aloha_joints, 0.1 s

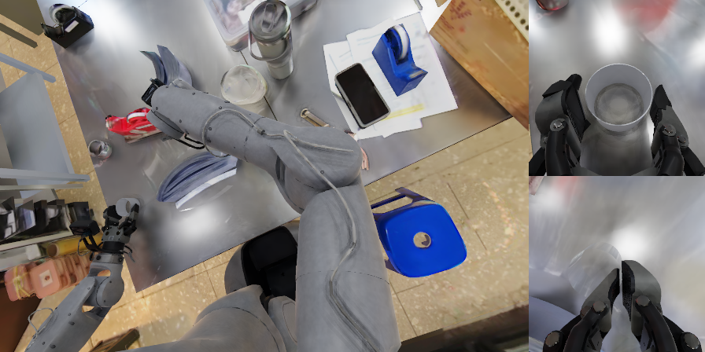R joints -29 -68 22 -65 -32 15 56, 558 -98 55, 39 19 -90, 43 -90 0, 2. L joints 74 -35 -29 -90 35 13 21, 416 256 37, 86 -35 -38, -38 -93 0, 64. Camera 197 -310 682, 16 16 -97, -43 -88 -21
[1.284, -0.604, -0.498, -1.564, 0.613, 0.227, 0.373, 0.53, -0.505, -1.191, 0.379, -1.135, -0.567, 0.267, 0.969, 0.01]

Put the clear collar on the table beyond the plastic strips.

[1.275, -0.623, -0.497, -1.537, 0.618, 0.217, 0.378, 0.41, -0.505, -1.191, 0.377, -1.135, -0.568, 0.267, 0.969, 0.00]
